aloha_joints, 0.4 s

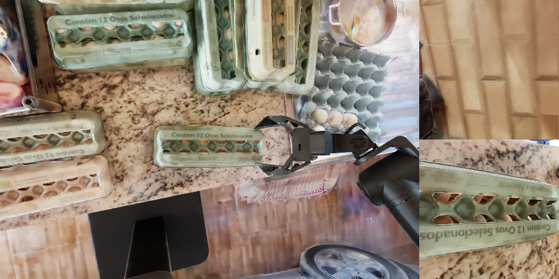R joints 87 -74 -50 -107 -33 -16 56, 224 -340 57, 5 71 -70, 98 -16 -10, 90. L joints -3 11 29 -147 -4 70 -52, 488 322 287, 92 -30 -25, -31 -95 -1, 95. Camera 307 -89 694, -7 -22 -97, -14 -96 23
[-0.059, 0.196, 0.511, -2.566, -0.067, 1.225, -0.899, 1.00, 1.515, -1.294, -0.871, -1.870, -0.583, -0.274, 0.977, 0.95]

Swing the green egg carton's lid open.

[-0.059, 0.196, 0.511, -2.566, -0.067, 1.225, -0.899, 1.00, 1.528, -1.264, -0.896, -1.909, -0.607, -0.201, 1.002, 0.83]
